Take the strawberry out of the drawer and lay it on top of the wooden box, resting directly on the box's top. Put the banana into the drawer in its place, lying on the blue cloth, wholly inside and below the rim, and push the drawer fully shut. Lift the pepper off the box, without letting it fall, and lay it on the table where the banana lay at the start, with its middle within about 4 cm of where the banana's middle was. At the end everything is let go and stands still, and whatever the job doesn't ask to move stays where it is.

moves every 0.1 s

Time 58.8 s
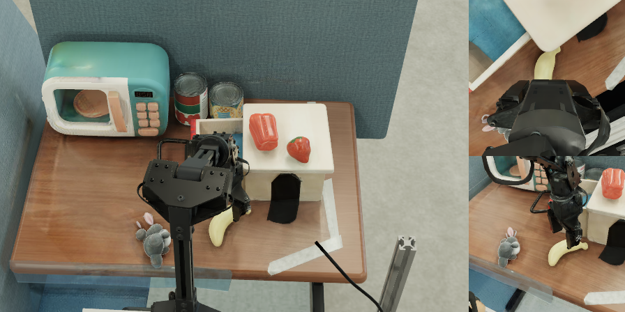C550 R499769443503600499421503561046

hold
hold
R500505499
R501511499
R502515498
R501515497
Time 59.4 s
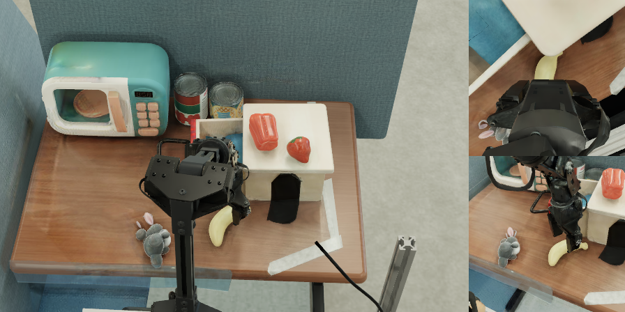C550 R499773443503600500421502561046

R501513497
R502508498
R502507498
R502507498
R502508497
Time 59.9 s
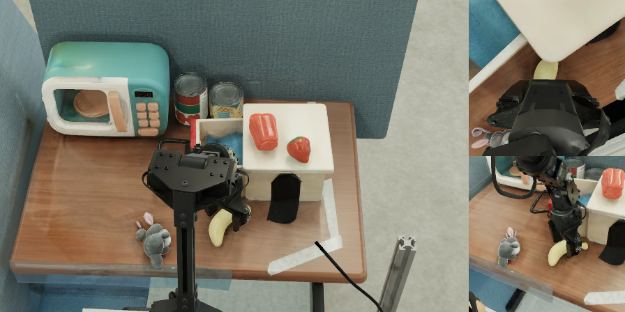C550 R499777443503600500420502560046

R502506498
R501505499
R502506499
R502504498500500500472
R501502498499501500472
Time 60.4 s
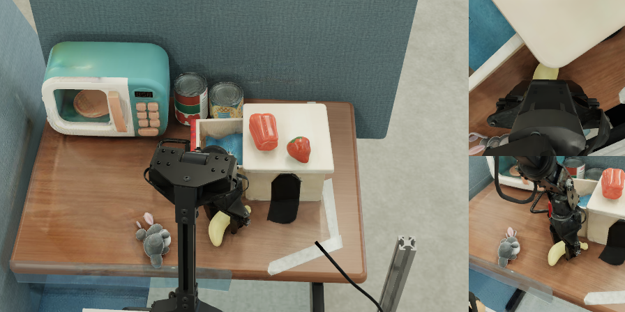C550 R499780443503600500420502560036

R501501499500501500482
R501501498500500500483
R501500499500500500483
R501500499500500500483
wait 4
R501490503
R501480507
R500468507
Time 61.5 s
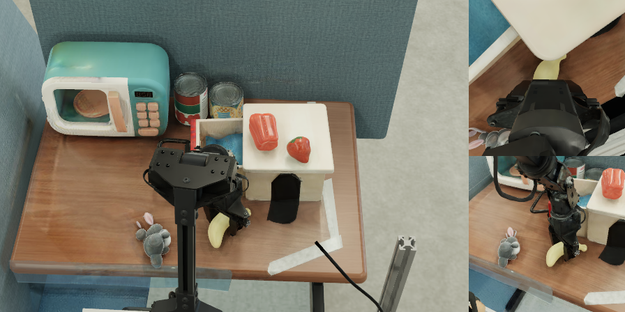C550 R499777441503600495421505560036

R499460508
R498449510502499499490
R496442512
R496439518503498499490
R494440519503498500490
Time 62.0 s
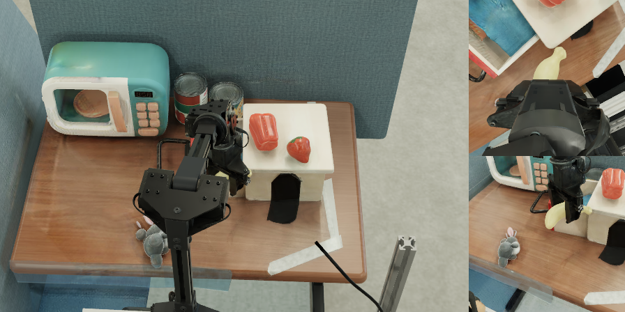C550 R498752446504600494421506561036

R493446525503498500490
R492452530502498500490
R490460535
R490470538500498500490
R490490537
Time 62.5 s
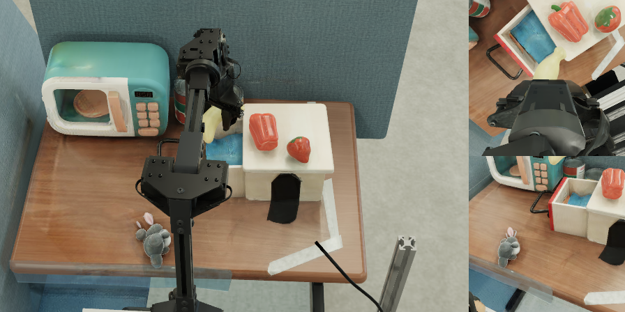C550 R496731462504600497419505558036

R490506535
R492523523
R495529513499498500490
R496527508
R497519504
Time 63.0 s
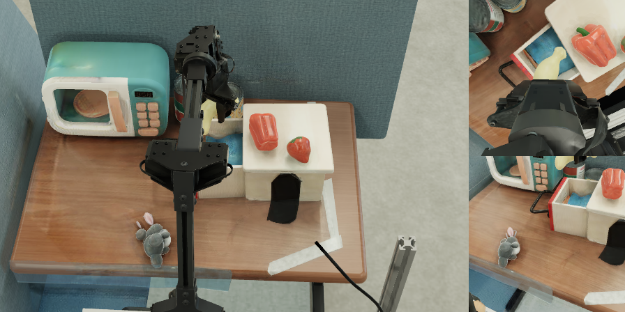C550 R494741471504600498418505557036

R497516502
R498514502
R498514501
R498512500
R498509500
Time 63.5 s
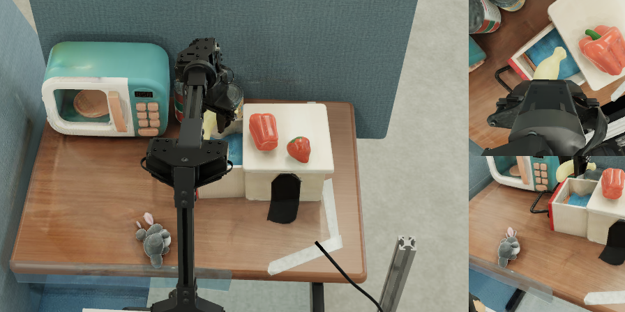C550 R494748472504600498418505557036

R498506500
R498506501
R498506501
R498507500
R498506500
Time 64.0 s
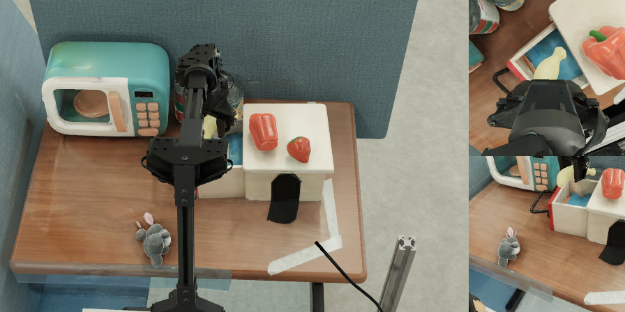C550 R494751472504600498418505557036

R498503500
hold
hold
hold
hold
hold
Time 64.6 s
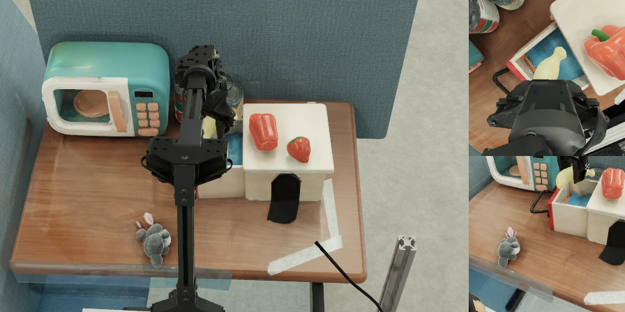C550 R493751472504600498418505557035

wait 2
R505506500
R510513499
R511517498
R509518498
R507511498
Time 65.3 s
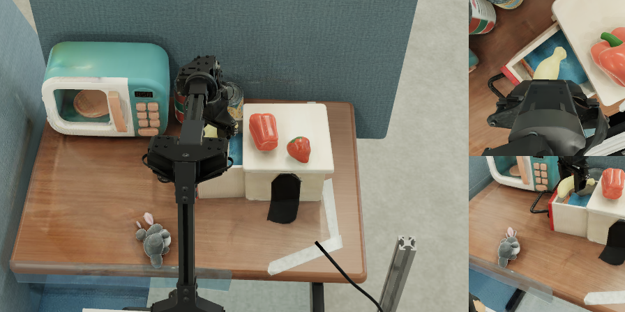C550 R494758472504600498417505556035

R507510498
R507510499
R507509498
R506508498
R505508499
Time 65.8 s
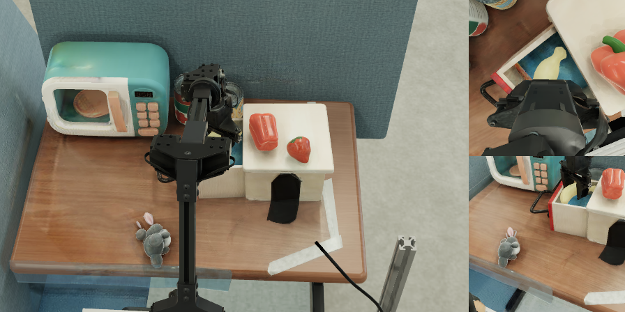C550 R495762472504600498417505556035

R506508499
R505507499
R505507498
R505507498
R505505498
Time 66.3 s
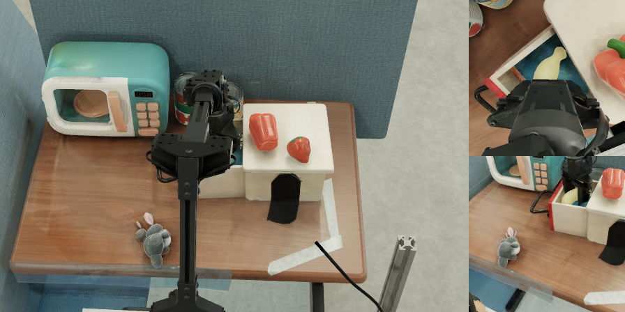C550 R496765472504600498417505556035

R504502499
R504500500
R504501500
R504500500
R504500500
R504500500
R504500500
R503500499
R502500499
R502501500
R502500500
R502500499
R502500499
R502500500
R502500500
R502500500
R502500499
R502500499
R502500500
hold
R502500499
R502500500
R502500500
R502500499
R502500499499499500514
R502500500500500500507
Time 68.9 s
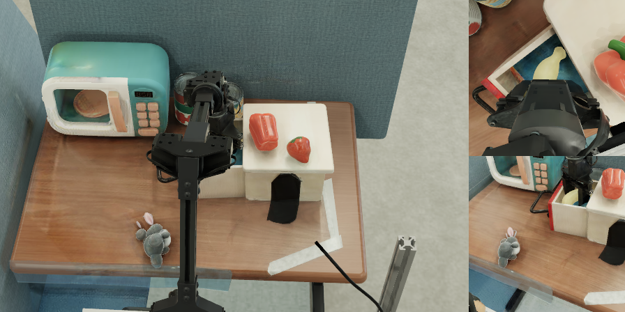C550 R497765472504600498417505555039

hold
hold
hold
hold
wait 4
R496489503
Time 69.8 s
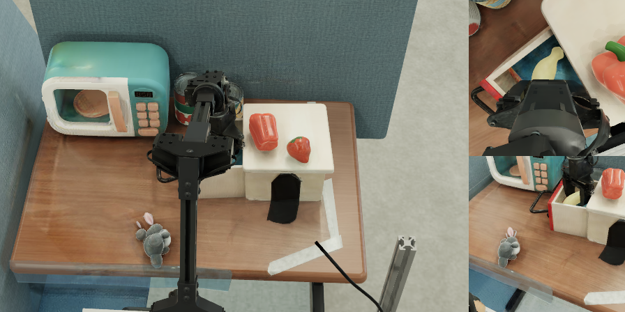C550 R497765472505600497417505555042

R492478506
R489471505
R486468505
R486471502501502495465
R485471503503504490465
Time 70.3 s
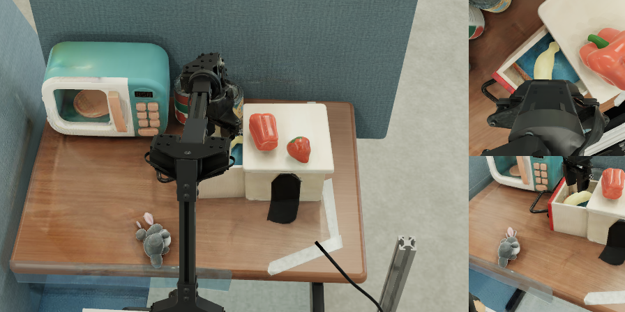C550 R496756472509599494421511561020

R479483499504505487478
R474493496505506485500
R472502496505506484500
R471509497505505484500
R472510498505505485500
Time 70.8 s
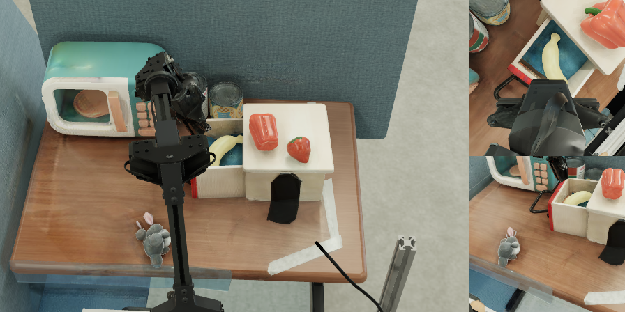C550 R487754472535594500438524575004

R473510498505505485500
R476514497505506484500
R479514496505505485500
R485510496502502491500
R490509496502501492500
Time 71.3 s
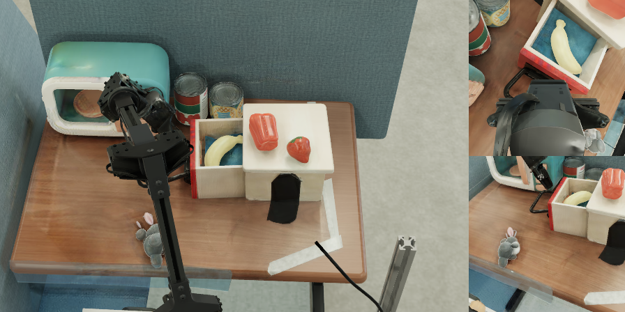C550 R479760472554584503452528583004

R494508498503503491500
R493509497502502492500
R492508497502501494500
R494504498501501496500
R495504498
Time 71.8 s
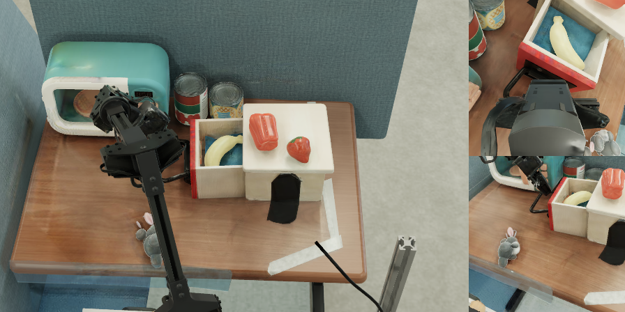C550 R478764472562578502460530587004

R496505498
R495505499
R495504499
R496501499
R496499499
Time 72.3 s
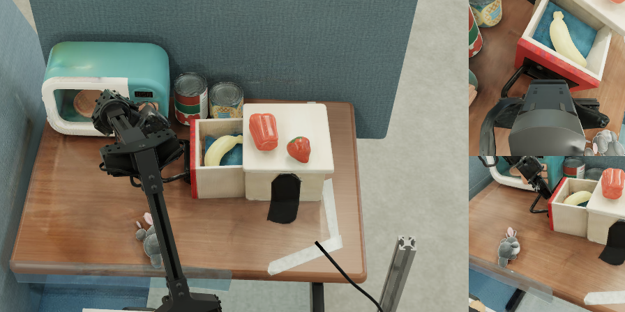C550 R479766472563578501461531587004

R495499499
R495499499
R495498499
R495498499
R495498499
R495498500
R495498500
R495498499
R495498499
R495498499
R495498500
R495498500
R496498500
R498498500
R497499500
R498498500
R498498500
R498499500
R498499500
R498498500
R498498500
R498498500
R498499500
R508495501
R519493502
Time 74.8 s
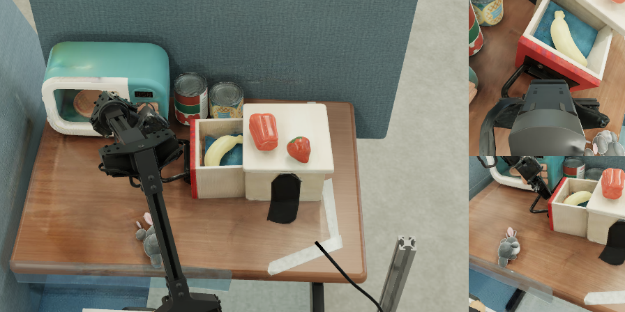C550 R479767472564577502459532586004

R529495502
R534496501
R537496501
R541497500
R544498500
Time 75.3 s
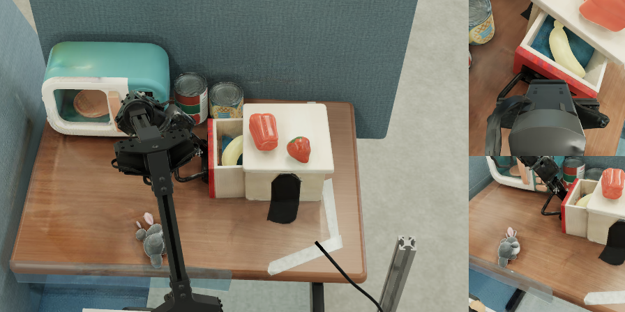C550 R491766472563577504456531584004

R544498500
R542498500
R540498500
R533498499
R528498498
